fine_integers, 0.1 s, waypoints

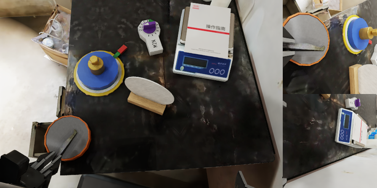R 251 -329 131, 78 20 -59, 25 -97 0, 107. L 146 196 67, 68 -16 -71, -23 -97 0, 16. Camera 155 -53 719, 35 9 -93, 25 -97 0
25122,-32945,13141,-26812,-3475,-13675,10660,14572,19606,6661,28099,-3292,11483,1628

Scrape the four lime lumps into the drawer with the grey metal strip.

25122,-32945,13141,-26812,-3475,-13675,10660,15232,18001,6728,27328,-5099,11352,0
